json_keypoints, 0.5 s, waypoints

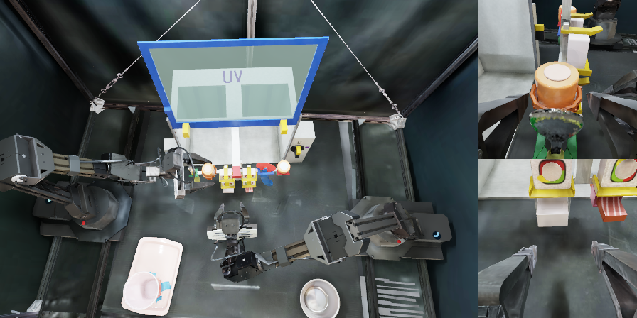R 34 25 71, 94 7 -33, 9 -99 5, 51. L 114 99 153, 16 -95 -25, -99 -17 1, 61. Camera -192 -4 1000, 39 2 -92, 6 -100 1
{"right": {"points": [-79.2, 15.9, 110.0, 30.5, 60.1, 69.1, 37.2, -10.7, 72.5]}, "left": {"points": [95.4, 213.1, 183.6, 74.3, 91.9, 153.6, 154.4, 105.4, 152.7]}}

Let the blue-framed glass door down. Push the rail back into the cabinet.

{"right": {"points": [-101.2, -149.4, 148.6, 0.4, -94.6, 100.1, 23.0, -154.2, 133.4]}, "left": {"points": [84.6, 271.6, 198.9, 62.9, 150.3, 168.9, 144.2, 163.9, 168.0]}}
